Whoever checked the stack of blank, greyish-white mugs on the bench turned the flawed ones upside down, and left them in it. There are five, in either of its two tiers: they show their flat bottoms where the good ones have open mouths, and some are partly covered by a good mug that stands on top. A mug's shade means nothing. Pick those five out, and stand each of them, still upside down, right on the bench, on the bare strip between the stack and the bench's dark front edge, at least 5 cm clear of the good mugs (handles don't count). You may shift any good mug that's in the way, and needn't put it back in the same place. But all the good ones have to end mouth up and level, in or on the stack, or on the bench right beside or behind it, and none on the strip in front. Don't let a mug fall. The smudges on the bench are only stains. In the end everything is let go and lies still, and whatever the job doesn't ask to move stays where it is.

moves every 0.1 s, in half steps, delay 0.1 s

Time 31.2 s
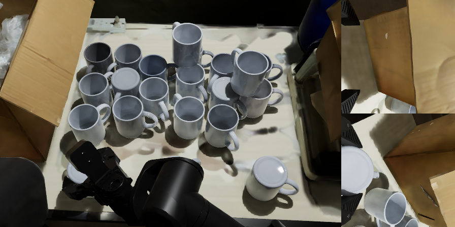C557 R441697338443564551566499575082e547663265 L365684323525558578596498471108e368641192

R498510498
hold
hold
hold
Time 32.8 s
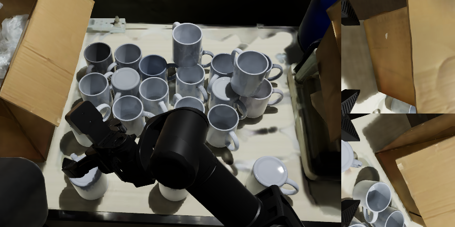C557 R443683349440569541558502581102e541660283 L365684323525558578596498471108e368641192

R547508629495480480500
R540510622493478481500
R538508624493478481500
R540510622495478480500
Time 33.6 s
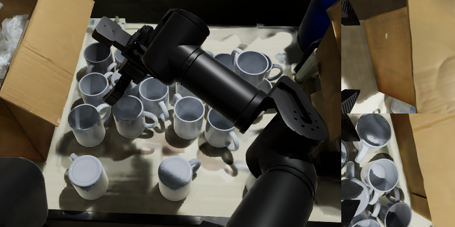C557 R457688394449584516531500595102e539626316 L365684323525558578596498471108e368641192

R516504560499494494500
R512504543e462494517
R503500520e479502507
R497498506
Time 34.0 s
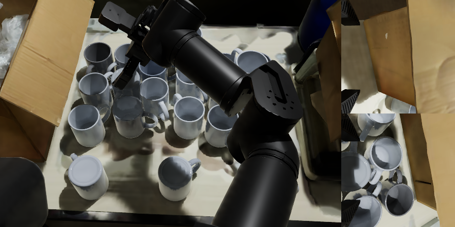C557 R461689405452587514527500596102e531622321 L365684323525558578596498471108e368641192

hold
hold
hold
hold
hold
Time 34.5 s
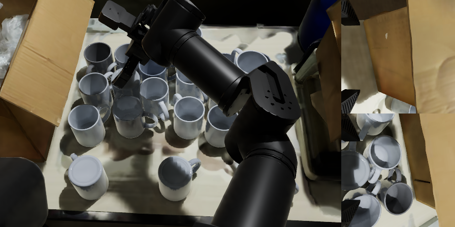C557 R460689406452586514527500596102e531623321 L365684323525558578596498471108e368641192

hold
R498514500500498498485
R498528498500496498485
R498538496498496500487
R501540496498496500494
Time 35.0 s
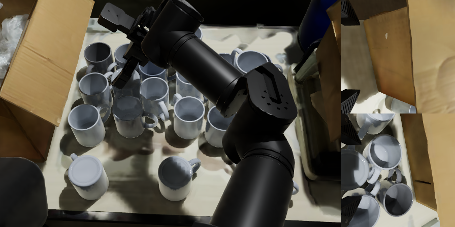C557 R460692406451586513526499597090e530624321 L365684323525558578596498471108e368641192

R502534498
R502528498
R500516498
R502506500
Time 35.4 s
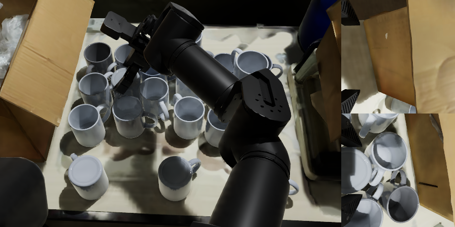C557 R460697406451586512524500597086e528626321 L365684323525558578596498471108e368641192

hold
hold
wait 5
R500500500500500500483
R500500500500500500483
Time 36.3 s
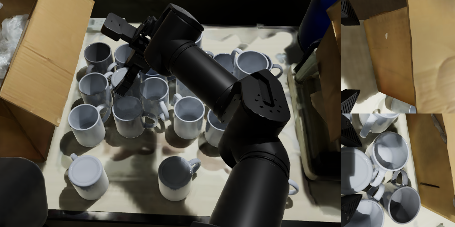C557 R460698405451587512524500597085e528626321 L365684323525558578596498471108e368641192

R500500500500500500487
R500500500500500500488
R500500500500500500488
R500500500500500500488
R500486500
R500470502
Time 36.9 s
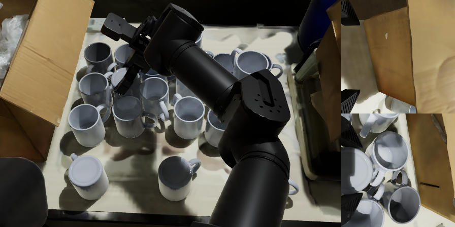C557 R460698405451587512524500597082e528626321 L365684323525558578596498471108e368641192

R499442504
R497424508
R495414511
R497414508
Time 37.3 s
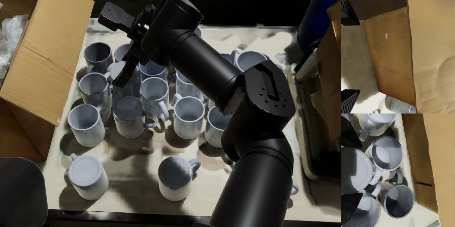C557 R460689406452587511524501597082e529622322 L365684323525558578596498471108e368641192

R497414504
R497412504
R495422480e518484496
R496432456e533496488
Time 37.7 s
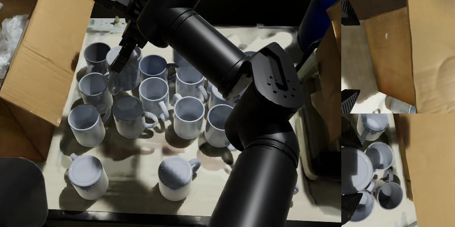C557 R460674405452587511524501597082e531616323 L365684323525558578596498471108e368641192

R496452418
R496466394
R499482381
R503492379
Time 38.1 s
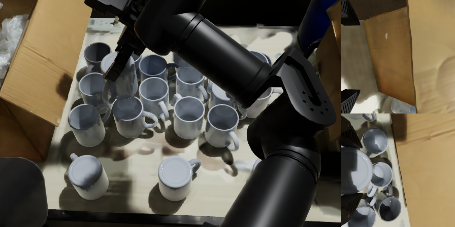C557 R460666389452587512525500597082e541617318 L365684323525558578596498471108e368641192

R509506378
R513514381
R517526383
R519532385
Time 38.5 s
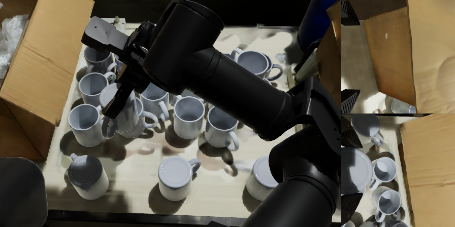C557 R462668365452587512524500597082e550625309 L365684323525558578596498471108e368641192

R520540387
R520546389
R520556405
R520562423
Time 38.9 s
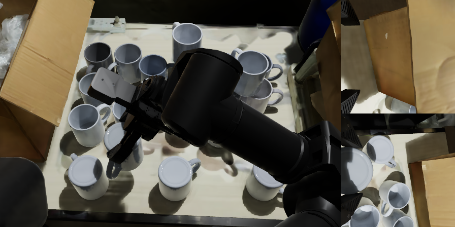C557 R466676343451587512524500597082e557635296 L365684323525558578596498471108e368641192

R510572454e541496444
R505578475e535486459
R509572489
R505564491
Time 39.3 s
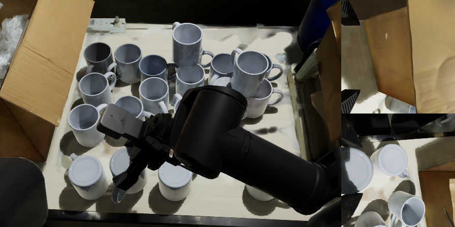C557 R467690336451586513524500597082e564637286 L365684323525558578596498471108e368641192

R501542494
R501526494
R500510498
hold
